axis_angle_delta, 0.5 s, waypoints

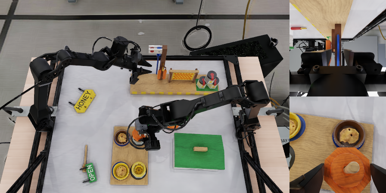R -60 21 97, -8 56 -82, 99 16 2, 56. L 247 -22 113, -1 -91 -42, 100 -1 0, 29. Camera -314 8 1000, 43 -1 -90, 0 -100 1

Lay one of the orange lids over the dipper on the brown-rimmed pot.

right position: 0.0 0.0 -0.4; rotation: -0.56 0.80 0.20 0.1; gripper: 4.8
left position: 0.0 0.0 0.0; rotation: 0.70 0.42 0.58 0.1; gripper: 2.8
